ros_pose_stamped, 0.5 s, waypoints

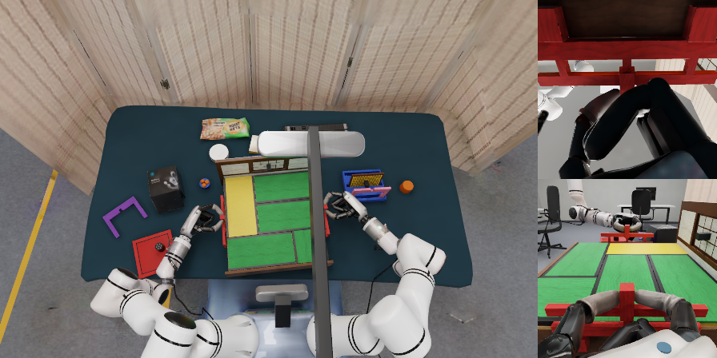R 390 -171 116, -7 99 -14, 100 8 0, 14, tips 14 96 114, 4 114 148, -8 77 94, -25 82 77, -43 75 77. L 363 178 117, 8 -97 22, 100 8 0, 14, tips 17 97 112, 44 111 139, 34 76 79, 51 74 70, 61 80 51. Camera 15 45 1238, 40 -2 -92, -3 -100 1
right_pose: {position: {x: 0.3905, y: -0.1715, z: 0.1161}, orientation: {x: -0.513, y: -0.554, z: -0.446, w: 0.480}}
right_gripper: {position: 0.0143}
right_thumb: {thumb_x: 0.0143, thumb_y: 0.0964, thumb_z: 0.1142}
right_index: {index_x: 0.0044, index_y: 0.1145, index_z: 0.1482}
right_middle: {middle_x: -0.0080, middle_y: 0.0774, middle_z: 0.0941}
right_ring: {ring_x: -0.0247, ring_y: 0.0816, ring_z: 0.0775}
right_little: {little_x: -0.0432, little_y: 0.0755, little_z: 0.0772}
left_pose: {position: {x: 0.3632, y: 0.1780, z: 0.1165}, orientation: {x: 0.424, y: 0.457, z: -0.531, w: 0.575}}
left_gripper: {position: 0.0142}
left_thumb: {thumb_x: 0.0166, thumb_y: 0.0968, thumb_z: 0.1120}
left_index: {index_x: 0.0437, index_y: 0.1111, index_z: 0.1391}
left_middle: {middle_x: 0.0343, middle_y: 0.0756, middle_z: 0.0789}
left_ring: {ring_x: 0.0510, ring_y: 0.0744, ring_z: 0.0698}
left_little: {little_x: 0.0608, little_y: 0.0804, little_z: 0.0510}

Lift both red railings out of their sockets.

right_pose: {position: {x: 0.3829, y: -0.1834, z: 0.1412}, orientation: {x: -0.530, y: -0.602, z: -0.406, w: 0.437}}
right_gripper: {position: 0.0000}
right_index: {index_x: 0.0045, index_y: 0.1142, index_z: 0.1481}
right_little: {little_x: -0.0431, little_y: 0.0755, little_z: 0.0771}
left_pose: {position: {x: 0.3615, y: 0.1882, z: 0.1414}, orientation: {x: 0.448, y: 0.515, z: -0.494, w: 0.538}}
left_gripper: {position: 0.0000}
left_index: {index_x: 0.0437, index_y: 0.1109, index_z: 0.1390}
left_middle: {middle_x: 0.0343, middle_y: 0.0756, middle_z: 0.0788}
